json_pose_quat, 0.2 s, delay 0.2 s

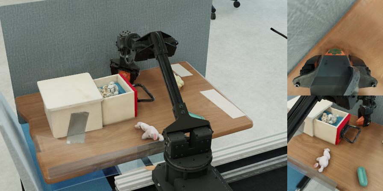R 522 -24 21, 24 -1 -97, -65 -74 -15, 55. Camera -651 341 725, 79 -29 -53, -34 -94 1
{"arm": {"position": [0.522, -0.024, 0.021], "rotation": [0.037, -0.927, 0.355, -0.117], "gripper": 0.055}}

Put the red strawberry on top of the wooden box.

{"arm": {"position": [0.522, -0.024, 0.018], "rotation": [0.037, -0.927, 0.356, -0.116], "gripper": 0.038}}
